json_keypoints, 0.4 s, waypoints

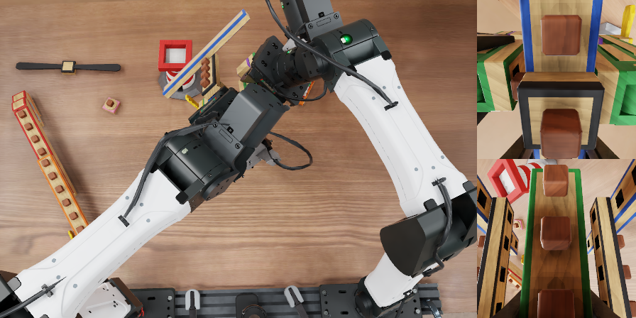R 380 -19 249, 24 53 -82, -45 -69 -57, 31. L 331 40 279, 79 3 -62, -44 74 -52, 31. Camera 27 25 885, 31 -2 -95, -3 -100 1
{"right": {"points": [352.0, -82.0, 347.3, 391.7, -1.3, 263.8, 368.9, -36.3, 234.7]}, "left": {"points": [236.9, 36.2, 352.3, 320.3, 59.0, 265.3, 342.5, 21.4, 291.7]}}

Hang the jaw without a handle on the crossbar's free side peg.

{"right": {"points": [345.0, -81.7, 352.7, 379.1, -10.4, 261.9, 370.3, -23.9, 250.1]}, "left": {"points": [237.2, 35.3, 354.1, 327.4, 47.1, 275.2, 336.2, 32.5, 285.6]}}
